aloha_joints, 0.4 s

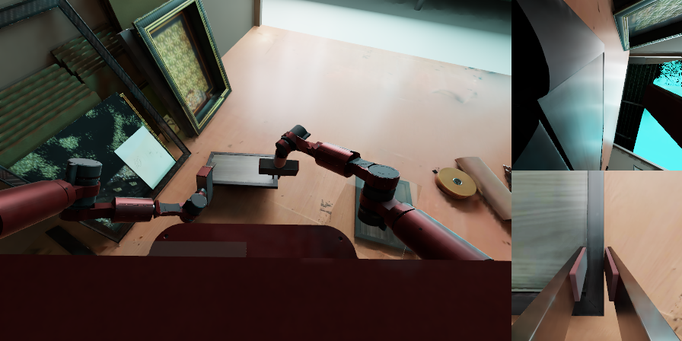R joints 152 -104 -5 21 -113 57 47, 621 -100 90, 23 -1 -97, -5 -100 0, 19. L joints -134 -85 15 55 31 -53 -30, 639 195 79, 90 -14 -41, 40 -6 91, 92. Torso joints 15. Base. Camera 95 0 908, 56 -1 -83, 1 -100 1
[-2.334, -1.483, 0.269, 0.967, 0.549, -0.921, -0.529, 1.00, 2.658, -1.810, -0.081, 0.369, -1.973, 0.989, 0.813, 0.21, 0.015, 0.000, 0.000, 0.000]

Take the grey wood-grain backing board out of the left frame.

[-2.327, -1.532, 0.255, 0.926, 0.539, -0.923, -0.507, 1.00, 2.657, -1.811, -0.072, 0.368, -1.982, 0.991, 0.812, 0.00, 0.015, 0.000, 0.000, 0.000]
